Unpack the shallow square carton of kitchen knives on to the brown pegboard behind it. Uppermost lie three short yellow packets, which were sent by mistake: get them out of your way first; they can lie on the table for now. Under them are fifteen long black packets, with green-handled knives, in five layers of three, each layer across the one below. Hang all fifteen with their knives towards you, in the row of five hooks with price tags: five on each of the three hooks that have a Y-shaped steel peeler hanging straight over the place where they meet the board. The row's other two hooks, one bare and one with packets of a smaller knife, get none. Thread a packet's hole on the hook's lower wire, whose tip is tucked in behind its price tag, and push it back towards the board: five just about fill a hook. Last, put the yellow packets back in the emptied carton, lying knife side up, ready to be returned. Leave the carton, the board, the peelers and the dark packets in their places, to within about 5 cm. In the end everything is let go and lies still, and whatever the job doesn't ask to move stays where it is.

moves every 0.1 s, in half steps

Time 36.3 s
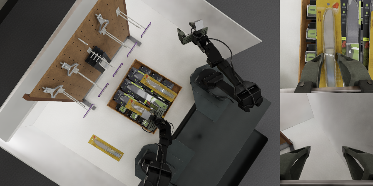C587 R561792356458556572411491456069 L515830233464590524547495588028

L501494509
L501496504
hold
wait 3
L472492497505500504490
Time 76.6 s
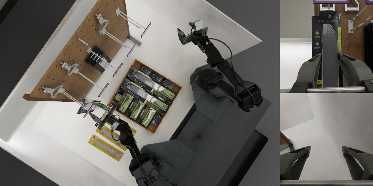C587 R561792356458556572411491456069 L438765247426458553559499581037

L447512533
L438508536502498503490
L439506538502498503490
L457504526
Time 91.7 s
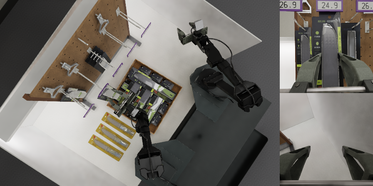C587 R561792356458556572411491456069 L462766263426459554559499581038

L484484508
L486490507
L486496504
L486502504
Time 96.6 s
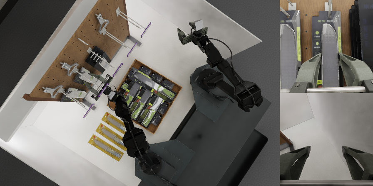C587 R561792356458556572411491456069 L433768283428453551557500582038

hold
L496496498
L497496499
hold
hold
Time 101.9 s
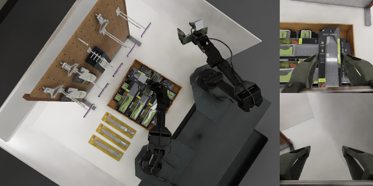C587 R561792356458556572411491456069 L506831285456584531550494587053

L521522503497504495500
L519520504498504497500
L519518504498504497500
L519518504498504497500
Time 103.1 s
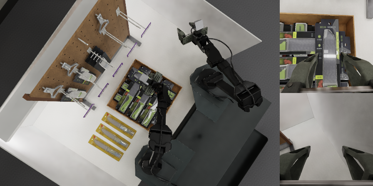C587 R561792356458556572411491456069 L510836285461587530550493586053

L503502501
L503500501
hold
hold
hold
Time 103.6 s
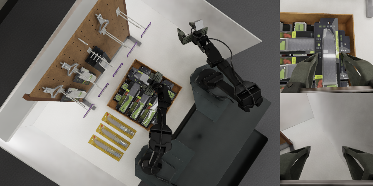C587 R561792356458556572411491456069 L511836285461587530551493586053

L501516502
L504534502
L507542503498500501500
L507542503
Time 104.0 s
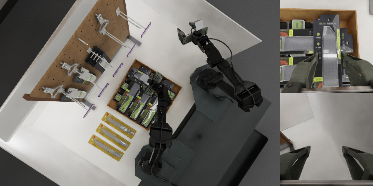C587 R561792356458556572411491456069 L511841286461587530552494585053

L505534504
L503528505
L502516503
L502512499
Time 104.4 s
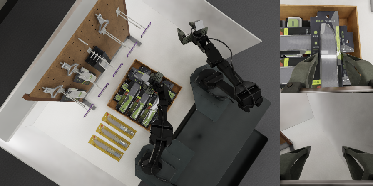C587 R561792356458556572411491456069 L512844287460587530553494585053

L501512497
L502510496
L502510496
L502510496
L502510496
L502508496
L502510496500500500460
L502508496500500500460
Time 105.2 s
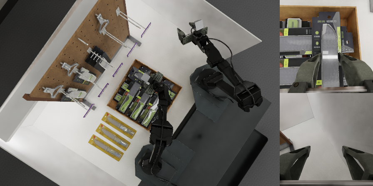C587 R561792356458556572411491456069 L512844287460586531553494585039

L501510494499498498460
L501510494499498498462
L501508494499498498462
L503508493499498498462
L503492493
L503474493
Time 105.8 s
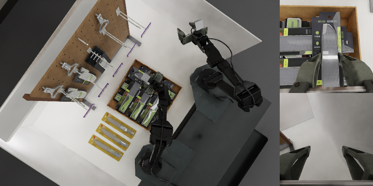C587 R561792356458556572411491456069 L512844287460586531553494585038

L501448494
L501422497
L501428504
L501448509506500498490
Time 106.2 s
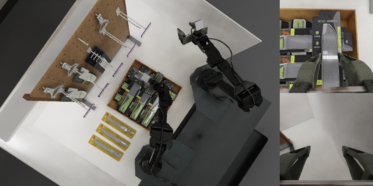C587 R561792356458556572411491456069 L512839285460588528551496586038

L501466509
L499468510506502501490
L498466511506502501490
L498466511507502500490
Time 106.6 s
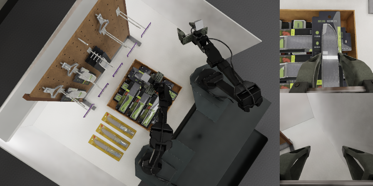C587 R561792356458556572411491456069 L512837285461587529552495585038

L498474508
L498488504
L498494504
hold
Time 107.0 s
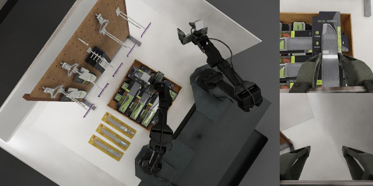C587 R561792356458556572411491456069 L512835286461587530552494585038

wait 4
L491478504502500511490
L482454509505500518490
L478436517512500528490
L478426524516502535490
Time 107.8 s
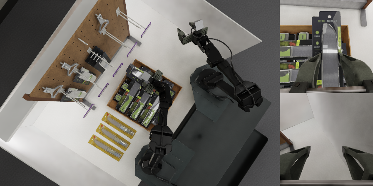C587 R561792356458556572411491456069 L508827288451580534553496585038

L483422528519504540490
L487420528520504542490
L489420527523504542490
L490418525525504541490
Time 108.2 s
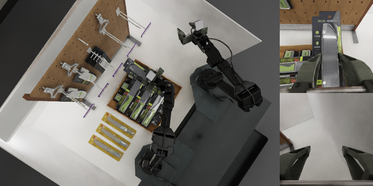C587 R561792356458556572411491456069 L504813293434561544555498584038

L491420523526502540490
L494420521526502540490
L495426518526502540490
L493434514525502541490
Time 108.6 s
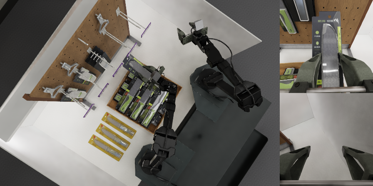C587 R561792356458556572411491456069 L502799297423536553556497583038

L492442513523500542490
L492454510521500543490
L492470510520500542490
L495476511519500543490
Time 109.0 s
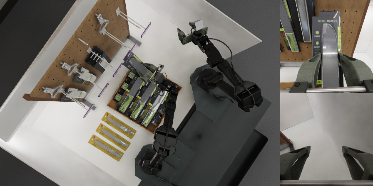C587 R561792356458556572411491456069 L499787300418507556556497583038

L498480511519500543490
L495482511519500543490
L491480515519502540490
L488478518520502537490
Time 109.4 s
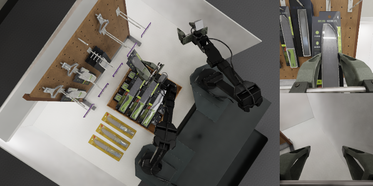C587 R561792356458556572411491456069 L498781302420480556557499582038

L483468521517502529490
L477464523513502523490
L472460523510500519490
L472462523510500519490
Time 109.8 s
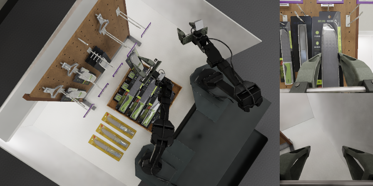C587 R561792356458556572411491456069 L494771306424464554558499581038

L479466519507500517490
L486472514503498512490
L492488510500500507490
L495498511
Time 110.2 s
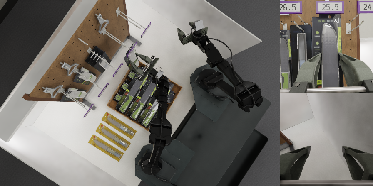C587 R561792356458556572411491456069 L491765308426458553558500581038

L492504510
L489506509
L492510506
L496512505
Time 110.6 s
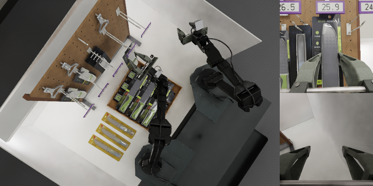C587 R561792356458556572411491456069 L490764308426458553559500581038

L499512503
L501514504
L501514504
L501514504
L499514503
L501512502
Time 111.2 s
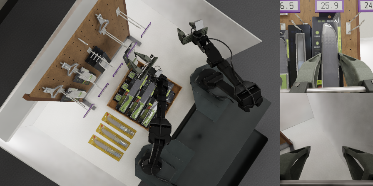C587 R561792356458556572411491456069 L490765309427458553559500581038

L500506500
hold
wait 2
L497504502
L491504504500496500490
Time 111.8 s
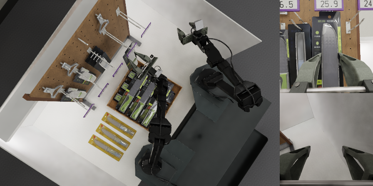C587 R561792356458556572411491456069 L490766309427458553558501581038

L487502506
L487498506
L486498507
L487502509
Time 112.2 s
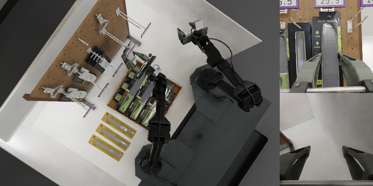C587 R561792356458556572411491456069 L488766310426458552557501582038

L484506513
L481508515
L477506515
L473508518
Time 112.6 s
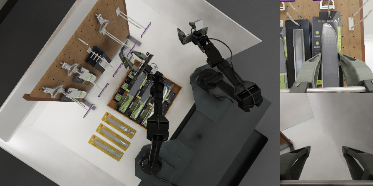C587 R561792356458556572411491456069 L484768312426457552557502582038

L463504527503502501490
L453500534504502502490
L444500539505502504490
L439500538
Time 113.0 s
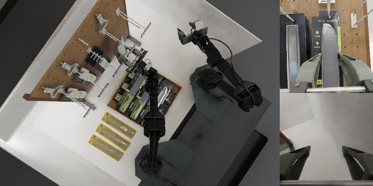C587 R561792356458556572411491456069 L476769318427455551557502582038

L459498525
L465498523503500501490
L472498526
L471498522504502502490
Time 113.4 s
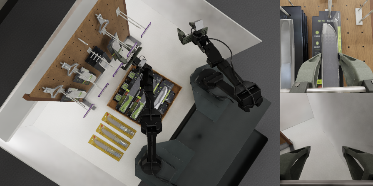C587 R561792356458556572411491456069 L470769323427453551557501582038

L473498518
L478498517
L484498515
L486500512
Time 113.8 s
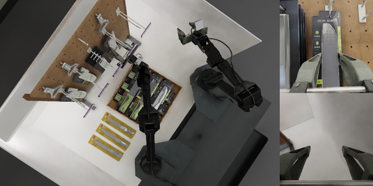C587 R561792356458556572411491456069 L466769325428452551557501582038

L488496510
L486496512501500502490
L487498509
L490498507
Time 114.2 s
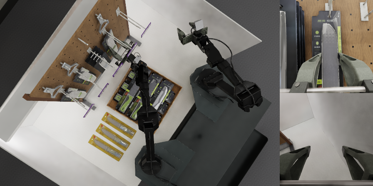C587 R561792356458556572411491456069 L464769327428451550557501582038

L494498506
L497498502
L498500501
L499498503
hold
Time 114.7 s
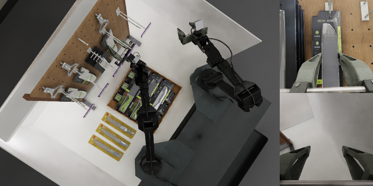C587 R561792356458556572411491456069 L463769327429451550557501582038

L499498503499500498517
L500498500502500499517
L500500500502500499514
hold
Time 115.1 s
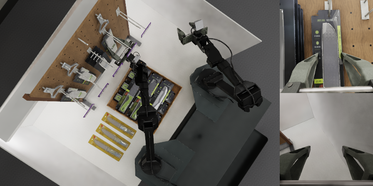C587 R561792356458556572411491456069 L463769327428452550557501582053

hold
hold
hold
L518500488
